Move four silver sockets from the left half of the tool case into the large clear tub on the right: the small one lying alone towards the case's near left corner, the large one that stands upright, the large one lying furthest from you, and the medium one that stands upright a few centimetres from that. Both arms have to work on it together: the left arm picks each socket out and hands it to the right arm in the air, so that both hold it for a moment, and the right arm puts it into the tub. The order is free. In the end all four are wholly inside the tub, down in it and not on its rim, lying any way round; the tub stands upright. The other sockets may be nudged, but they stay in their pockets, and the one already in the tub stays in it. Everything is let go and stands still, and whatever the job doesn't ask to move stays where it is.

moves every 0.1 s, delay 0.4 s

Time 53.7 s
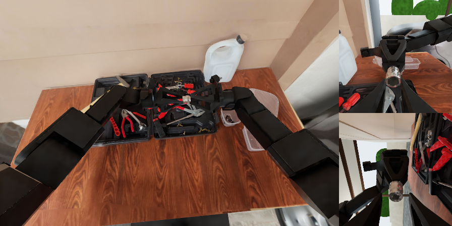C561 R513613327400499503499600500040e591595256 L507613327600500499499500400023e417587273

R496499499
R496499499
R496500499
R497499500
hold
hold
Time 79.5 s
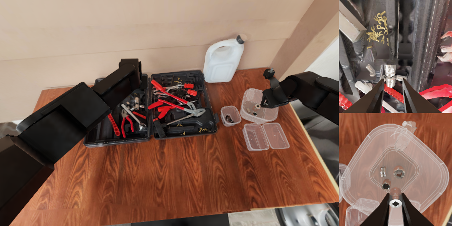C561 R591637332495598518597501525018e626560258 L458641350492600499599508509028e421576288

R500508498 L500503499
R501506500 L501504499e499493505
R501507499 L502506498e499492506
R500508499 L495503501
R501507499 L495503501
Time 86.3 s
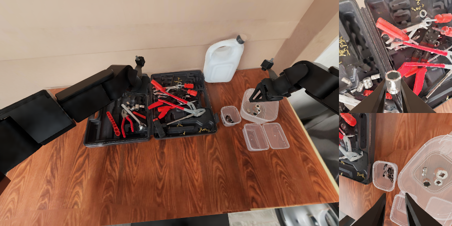C561 R572623330457590509589541522030e626561257 L472627346531590530593479468021e402568281

R468495499495503521505 L513497488511514487490
R467495500495503521505 L510500491512513488490e498506490
R467494500495503522506 L507505492512512490490e500507492
R467494500495503523500 L508506492511512489490
R467495500495503522500 L511504493511513489490
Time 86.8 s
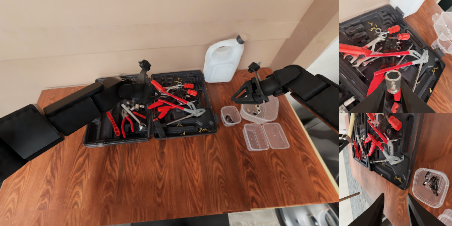C561 R552619328425566502565574516035e620570257 L485621339565567536569468435021e396570274

R467496500494503522500 L513505493511513489490
R467495500494503522505 L517504493511514489490
R468496501494503522505 L518503493511514489490
R471497501495502517500 L517499498513513489490
R474500502496502511500 L518498498513514488490
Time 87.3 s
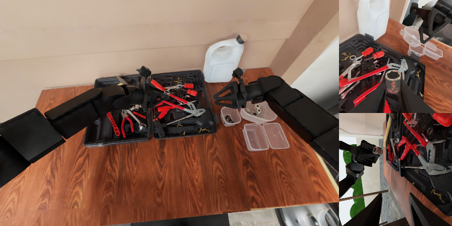C561 R533615327405531500530595508041e609582257 L493616334588538529540475412021e397572272

R480499503498502506500e478514496 L517499498511513490490
R484500503499502502500e482511496 L516500500509510492490
R490500503 L509501501506507495490
R495500502 L506503502503504498490
R500500503 L502505503
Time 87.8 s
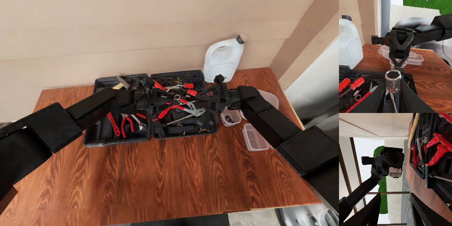C561 R517613326400502499502600501045e596591257 L503613327599508507508492401021e405575278

R500499502 L500504504
R501499502 L500504504
R501499502 L500504504
R501499502 L500503503
R501499502 L501503503
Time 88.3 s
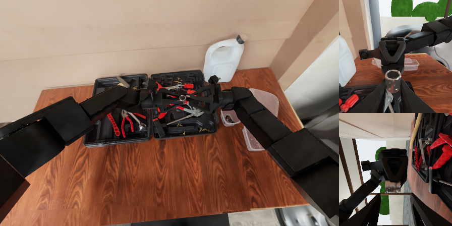C561 R512613326400500500500600500045e592594256 L507612325600499498498500400021e411575283

R501499502 L500502502
R501499502 L500501501
hold
hold
hold
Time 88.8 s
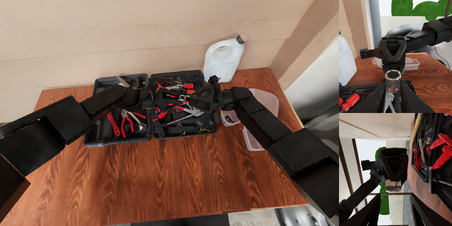C561 R512613326400500500500600500045e591594256 L507613326600499498498500400021e411575283

R497500501
R494500501
R492499500
R492499500
R491499500
R490499499
R493499499
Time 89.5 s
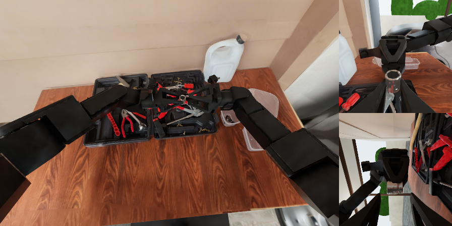C561 R511613327400500501500600500045e591595256 L507613326600500498498500400021e411575283

R493499499
R492500499
R493500498
R495500498
R498500498
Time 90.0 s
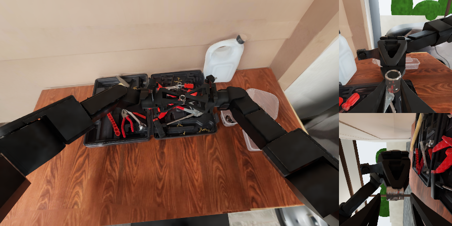C561 R508613327400500502500600500045e589595257 L507613326600500498498500400021e411575283

R498500498
hold
hold
hold
R500498501
